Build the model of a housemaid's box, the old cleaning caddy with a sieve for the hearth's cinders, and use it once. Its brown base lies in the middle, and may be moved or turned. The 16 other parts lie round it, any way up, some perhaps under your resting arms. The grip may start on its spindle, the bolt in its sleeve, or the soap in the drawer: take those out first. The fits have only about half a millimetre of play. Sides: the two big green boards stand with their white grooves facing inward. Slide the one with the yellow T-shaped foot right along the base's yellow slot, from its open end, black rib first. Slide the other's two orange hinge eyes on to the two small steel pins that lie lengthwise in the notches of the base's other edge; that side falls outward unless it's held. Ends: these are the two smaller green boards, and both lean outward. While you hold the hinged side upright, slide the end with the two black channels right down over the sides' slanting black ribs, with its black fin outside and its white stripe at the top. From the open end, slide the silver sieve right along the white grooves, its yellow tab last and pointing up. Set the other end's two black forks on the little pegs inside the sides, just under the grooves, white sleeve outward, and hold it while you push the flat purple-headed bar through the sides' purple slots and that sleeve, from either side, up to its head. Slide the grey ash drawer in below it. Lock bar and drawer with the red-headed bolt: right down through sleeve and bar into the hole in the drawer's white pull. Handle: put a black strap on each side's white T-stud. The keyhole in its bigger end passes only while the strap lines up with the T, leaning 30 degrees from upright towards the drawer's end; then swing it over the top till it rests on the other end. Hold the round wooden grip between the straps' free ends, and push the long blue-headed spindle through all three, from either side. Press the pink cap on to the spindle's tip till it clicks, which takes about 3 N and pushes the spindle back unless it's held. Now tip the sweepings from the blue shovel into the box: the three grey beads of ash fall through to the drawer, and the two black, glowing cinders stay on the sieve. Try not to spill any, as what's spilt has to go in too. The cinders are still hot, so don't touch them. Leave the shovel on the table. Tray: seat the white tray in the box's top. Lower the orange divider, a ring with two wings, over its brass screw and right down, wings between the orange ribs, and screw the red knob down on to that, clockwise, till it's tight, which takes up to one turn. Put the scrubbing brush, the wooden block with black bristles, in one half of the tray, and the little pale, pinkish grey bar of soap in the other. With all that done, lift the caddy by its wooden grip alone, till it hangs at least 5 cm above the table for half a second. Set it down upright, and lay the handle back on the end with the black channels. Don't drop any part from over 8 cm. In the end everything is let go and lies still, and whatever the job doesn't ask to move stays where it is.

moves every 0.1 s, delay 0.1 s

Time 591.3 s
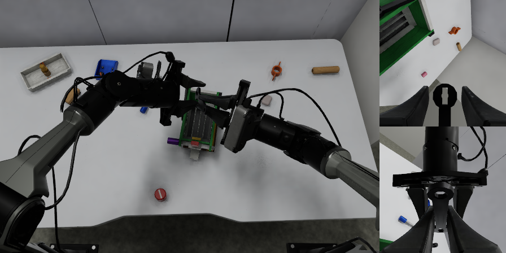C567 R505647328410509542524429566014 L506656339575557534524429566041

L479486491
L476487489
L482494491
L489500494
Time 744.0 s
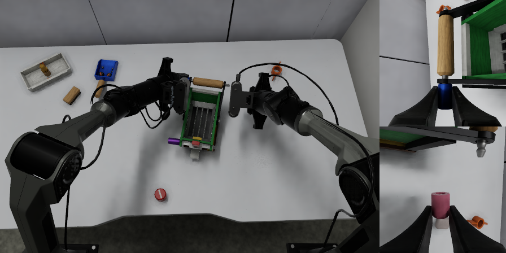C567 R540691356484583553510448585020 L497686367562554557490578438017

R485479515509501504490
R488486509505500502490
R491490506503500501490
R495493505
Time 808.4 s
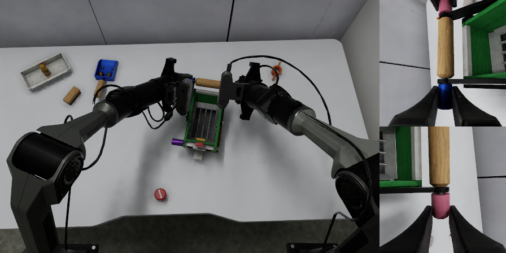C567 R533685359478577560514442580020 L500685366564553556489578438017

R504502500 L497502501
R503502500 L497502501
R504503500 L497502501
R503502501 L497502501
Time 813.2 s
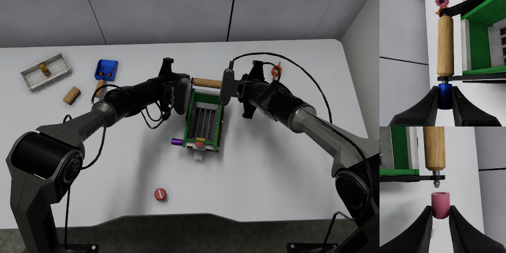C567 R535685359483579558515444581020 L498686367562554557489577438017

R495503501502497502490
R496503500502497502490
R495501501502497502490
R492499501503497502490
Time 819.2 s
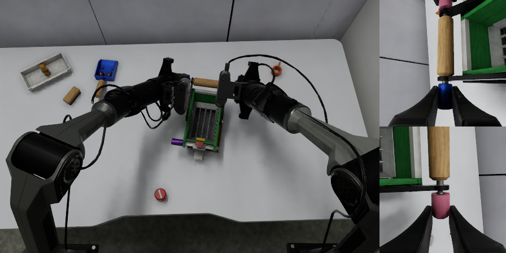C567 R533686360481578559514442581020 L498686367562554557489577438017

hold
hold
hold
hold
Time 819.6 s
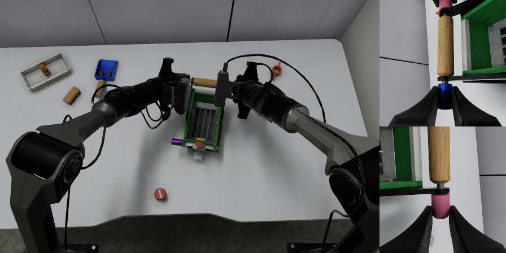C567 R532686360482579559514443581020 L498686367562554557489577438017

hold
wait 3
R498500501
R495500501
R493500501500499501490
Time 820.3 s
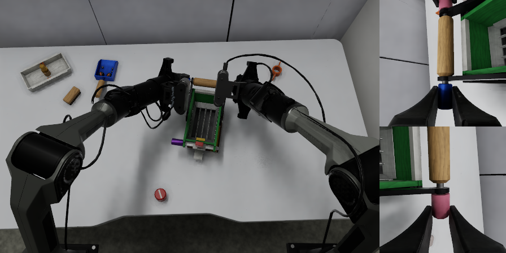C567 R532686360482579559514443581020 L498686367562554557489577438017

R492500501
R490499501
R488499502501498502490
R486499501501498503490
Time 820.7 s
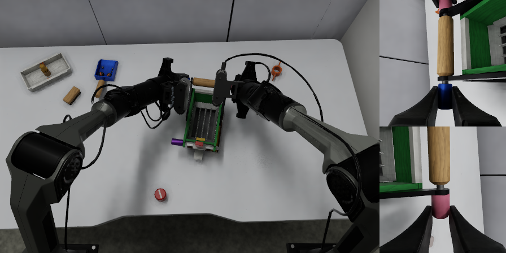C567 R531687361483579558514443581020 L497686367562554557489577438017

R484499502501498504490
R482499501502498504490 L502499498
R480498501502497504490 L502499498
R481499501502497504490 L503499498
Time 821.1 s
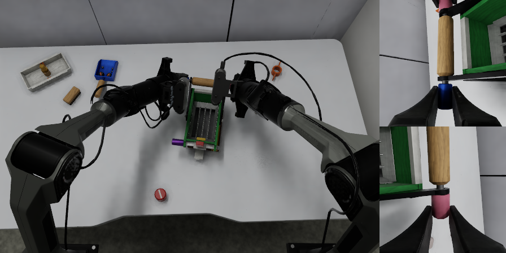C567 R531687361483579559515443581020 L497686367561554557490577437017

R482498501502497504490 L503499498
R482498500502497504490 L503499497
R482499500502496503490 L504499497
R482498500502496503490 L504499497
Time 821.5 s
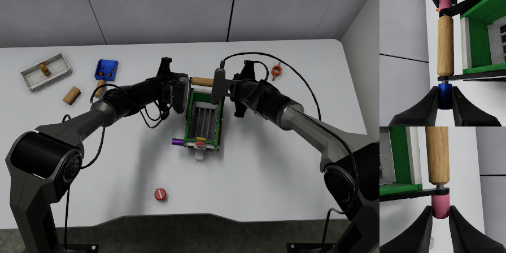C567 R531687361483579559515443581020 L496686367561555557490577437017

R482498499502496503490 L504499497
R482498499502496503490 L504499497
R483498499502496504490 L504499497
R482498500502496504490 L504499497
R482498500502496503490 L504499497
R482498500502496503490 L504499497
R483498500502496503490 L504499497
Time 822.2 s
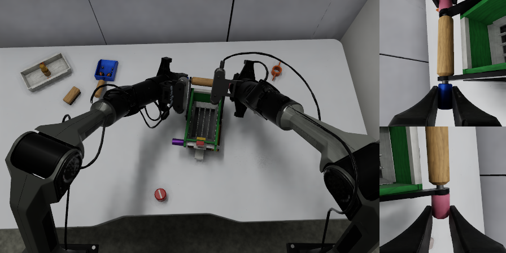C567 R530687361484579559515443581020 L496686367561555557490577437017

R482498499502496504490 L504499497
R482498499502496504490 L503499497
R481499501502496503490 L503499498
R479499502502497502490 L503499498
R478499503501497501490 L503499498
R476500504501497501490 L503499498
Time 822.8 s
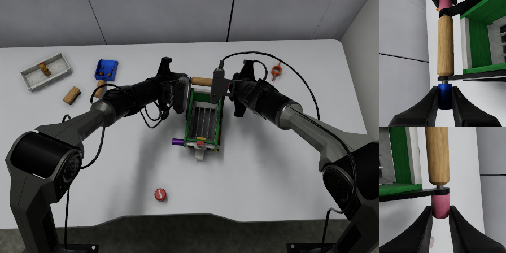C567 R530687362485580558515444581020 L496686367561555558490577437017

R477500503502496502490 L504499497
R478500502502496504490 L505499497
R478500501502496504490 L505499497
R478500501502496505490 L505499496501503500490
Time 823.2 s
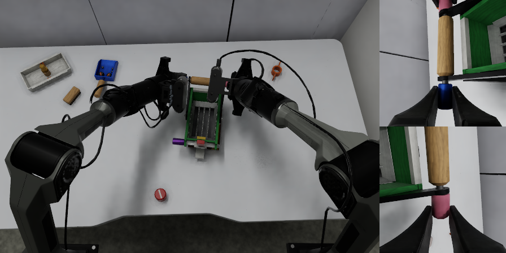C567 R530687362488581558514444581020 L496686368560555558491577437017

R479501501503495505490 L505499496501503500490
R478501501503495505490 L505499496
R478500501503495505490 L505499496
R478500501502495505490 L505499496
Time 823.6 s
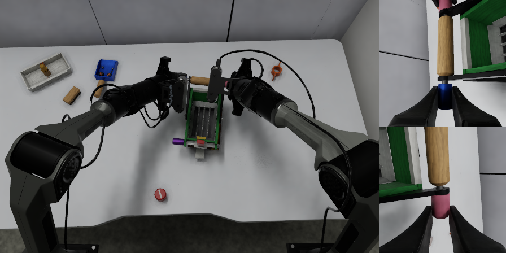C567 R530687362488581558514444581020 L496686368560555558491577437017

R478500501502495505490 L505499496501503500490
R479500501502495505490 L505499496501503500490
R479501501502495505490 L505499496501503500490
R479500501502496505490 L505499496
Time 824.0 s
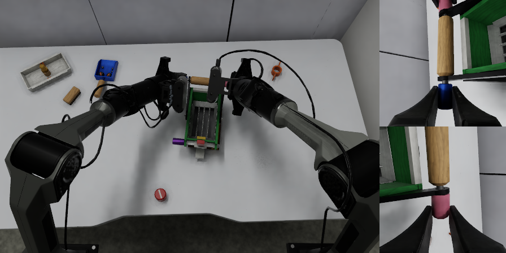C567 R530687362488581558514444581020 L496686368560555558491577437017

R479500501503496505490 L505499497
R500500500500500500490 L505499497
L505499497
L505499497
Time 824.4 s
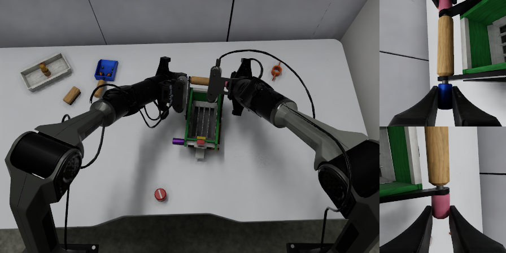C567 R530687362488581558514444581019 L496686368560555558491577437017

R498500500 L504499497
R498500501 L504499497
R495500501 L504499497
R492500502501499502490 L504499497
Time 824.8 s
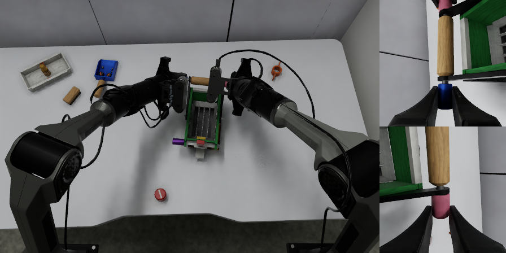C567 R530687362489581558513444582019 L496686368561555558491577437017

R489500502502498503490 L504499498
R486500503502498504490 L504499497
R484500503502497504490 L504499497
R481500503503496504490 L504499498
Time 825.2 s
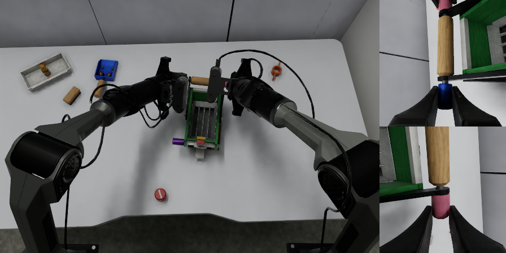C567 R530687362489581558514444582019 L496686368561555558491577437017

R479499504503496504490 L504499498
R476499504503496505490 L504499497
R473499504503495505490 L504499497
R471499504503495506490 L504499497
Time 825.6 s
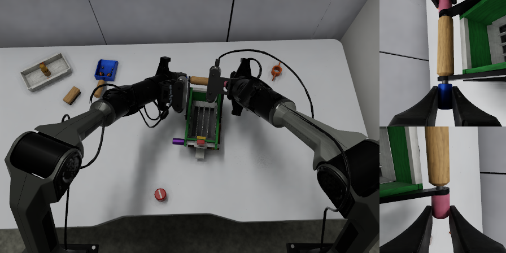C567 R530687362490581558514444581020 L496686368560555558491577437017

R472499503504494506490 L505499497
R473499502504494506490 L506499496
R474499502503494506490 L506499496
R474500502503494506490 L506499496
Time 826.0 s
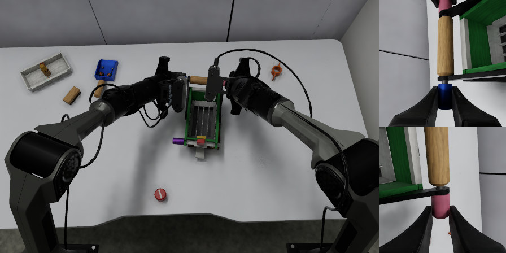C567 R529687363490581558514443581020 L495686368560555558491577437017

R474499502503494506490 L506499496
R474499502503495507490 L506499496
R474499502503495506490 L506499496
R474499502503495506490 L506499496
R474499502503495507490 L506499496
R474499502503495507490 L506499496
R474499502503495506490 L506499496
R474499502503495506490 L506499496
R474499502503495507490 L506499496
R500500500500500500490 L506499496
L505499497
R498501500 L505499497
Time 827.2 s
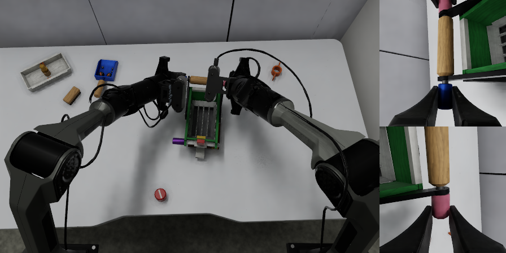C567 R529687363490581558513443581020 L495686368560555558491577437017

R497501500 L505499497
R497501500 L505499497
R494501501501499502490 L505499497
R491501501501498503490 L505499497
R489500502501497503490 L505499497
R487500502501496504490 L505499497
R484500502502496504490 L505499497
R482500503502496505490 L504500497
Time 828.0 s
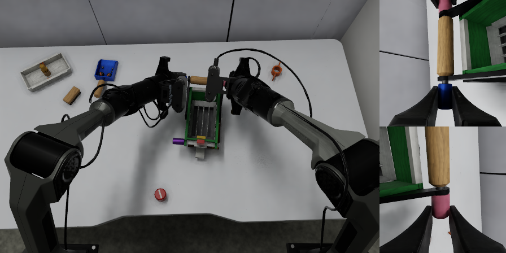C567 R529687363490581558513444582020 L495686368560555558491577437017

R479499503503495506490 L504499497
R477499503503495506490 L504499497
R475499503503494507490 L504499497
R472499504504493508490 L504499497
R470499504504493508490 L504499497
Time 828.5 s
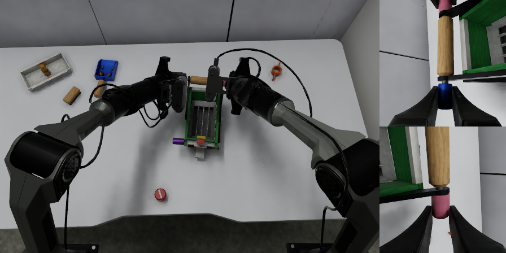C567 R529687363490581557513444582020 L495686368560555558491577437017

R468498504504492508490 L505499497
R468498504504493508490 L505500497
R468498504504493508490 L504499497
R468498503504493508490 L505499497
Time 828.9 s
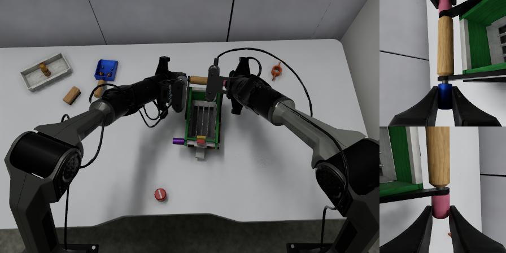C567 R529687363489581557512444582020 L495686368560555558491577437016

R469498503504493508490 L505499497
R469498503504493508490 L505499497
R469498503505493508490 L505499497
R469498503505494508490 L505499497
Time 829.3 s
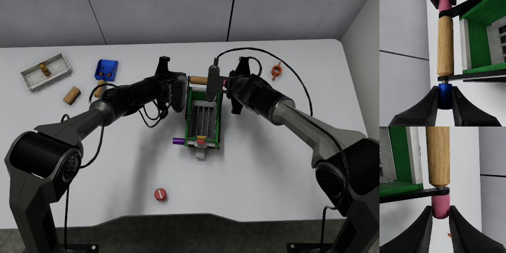C567 R529687363489582557512444582020 L495686368560555558491577437016

R469498503505494508490 L505500497
R468498503504494508490 L505499497
R469498503504493508490 L505499497
R469498503504493508490 L505500497
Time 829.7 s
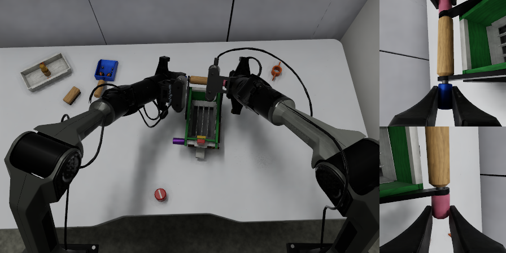C567 R529687363489581557512444582020 L495686368560555558491577437016

R469498503505493508490 L505499497
R469498503505494508490 L505499497
R500500500500500500490 L505499497
L505499497
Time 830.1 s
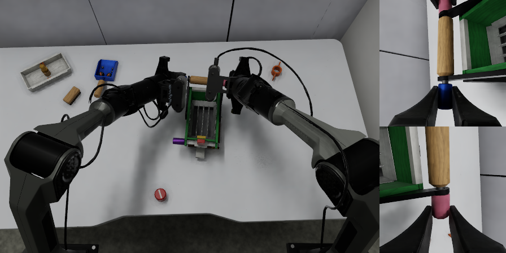C567 R529687363489581557512444582020 L495686368560555558491577437016

R497500500 L505500497
R496500501 L504500498
R496501501 L503499498
R493500502501498502490 L503500498
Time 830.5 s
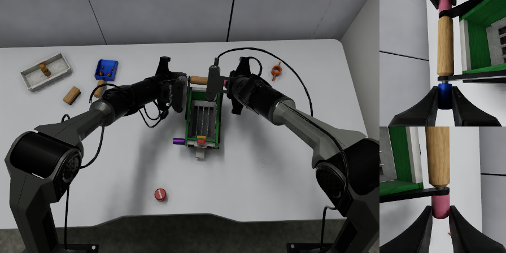C567 R529687363489582557512445582020 L496686368561555558491577437017

R491501502502498503490 L503500498
R488501502502497504490 L503500498
R486501502502496504490 L503500498
R483501503503495505490 L503500498
R481501503503495506490 L503500498
R479500503503495507490 L503500498
R477500503504494507490 L503500498
R475500503504494508490 L503500498
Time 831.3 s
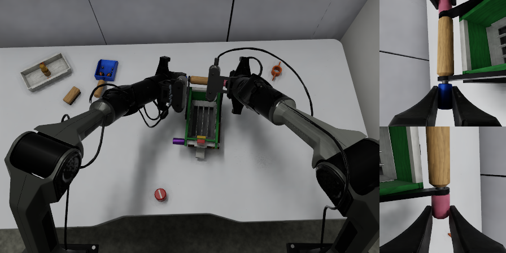C567 R529687363489582557512444582020 L495686368560555558491577437016

R472500503504493508490 L503500498
R470500504505493508490 L503500498
R468500504505492509490 L504500498
R468499503505492509490 L504500497
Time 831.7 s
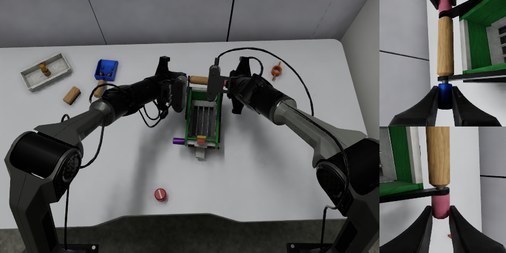C567 R529687363487581557512444582019 L495686368560555558491577437016

R469499503505493508490 L504500497
R469499503505493508490 L504500497
R469499503504494508490 L504500497
R469499502504494508490 L504500497
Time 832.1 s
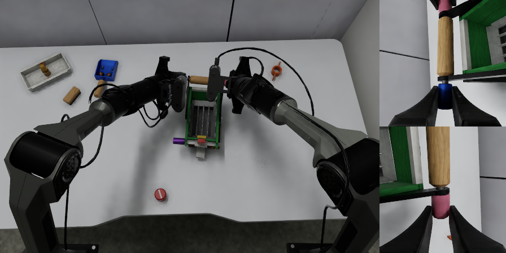C567 R529687363486581557511444582019 L495686368560555558491577437016

R469499503505493508490 L504500497
R469499502504494508490 L504500497
R469499502504494508490 L504500497
R469499503504494508490 L504500497
R469499502504493508490 L504500497
R469499502505493508490 L504500497
R469499503505494508490 L504500497
R469499502504494508490 L504500497
R500500500500500500490 L504500497
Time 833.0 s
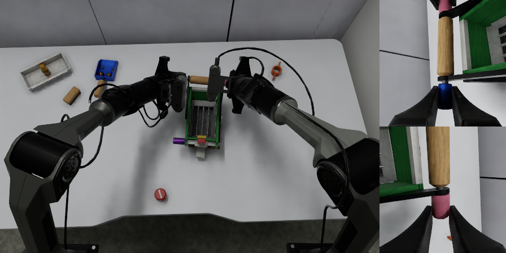C567 R529687363486581557511444582019 L495686368560555558491577437016

L504500497
R497500500 L504500497
R496501501 L503500498
R496501501 L503500498
